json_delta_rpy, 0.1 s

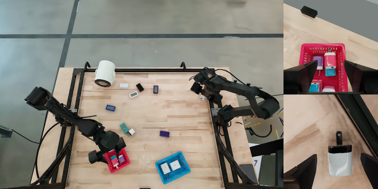R 168 -383 28, 17 -11 -98, -55 -84 0, 54. L -225 170 89, -56 -28 -78, -45 89 0, 53. Camera -292 21 1027, 43 0 -91, 0 -100 0

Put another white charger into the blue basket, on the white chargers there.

{"right": {"position": {"x": -0.2, "y": -0.1, "z": -2.3}, "rotation": {"roll": 0.0, "pitch": 0.0, "yaw": 0.3}, "grip": 0.63}, "left": {"grip": 0.68}}
